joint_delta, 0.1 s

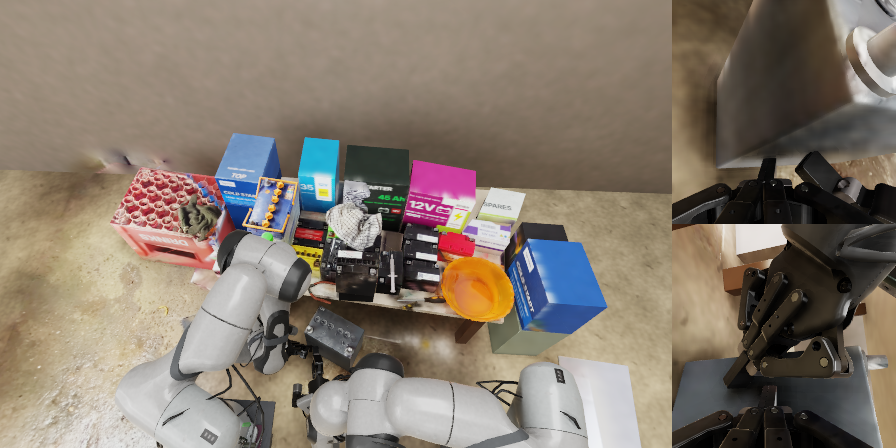R joints 82 89 3 -87 -108 99 92, 287 143 108, 97 20 -17, 19 -12 97, 0. L joints -25 70 8 -130 -136 116 143, 300 166 81, 23 -66 -71, -46 -72 52, 0. Camera -87 36 1490, 55 4 -83, 6 -100 -1

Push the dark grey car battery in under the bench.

R482504489500505502508499 L506491496512474494499500
